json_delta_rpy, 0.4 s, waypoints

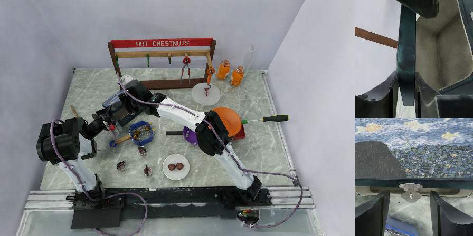R 406 198 122, 57 57 -59, 71 -71 0, 42. L 383 288 113, 79 -61 -6, -33 -33 -88, 16. Camera -175 17 953, 52 -4 -85, -2 -100 3

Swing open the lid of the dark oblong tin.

{"right": {"position": {"x": -4.0, "y": -3.3, "z": 9.3}, "rotation": {"roll": 0.3, "pitch": -0.4, "yaw": 0.0}, "grip": 0.48}, "left": {"grip": 0.00}}
